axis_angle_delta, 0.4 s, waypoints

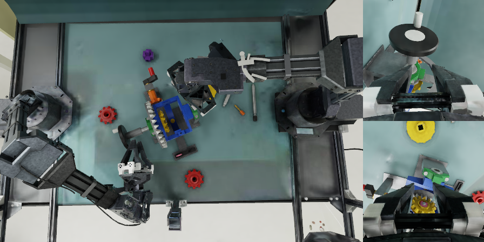R 18 -51 176, 6 -5 -100, -78 -62 -1, 33. L -121 119 116, 99 9 -12, 9 27 96, 34. Camera -161 -10 797, 16 -2 -99, -2 -100 2

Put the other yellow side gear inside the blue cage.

right position: 6.5 -6.7 -10.3; rotation: 0.13 0.14 0.98 15.5; gripper: 4.0
left position: 3.8 0.1 4.4; rotation: -0.86 0.44 0.26 25.8; gripper: 3.5
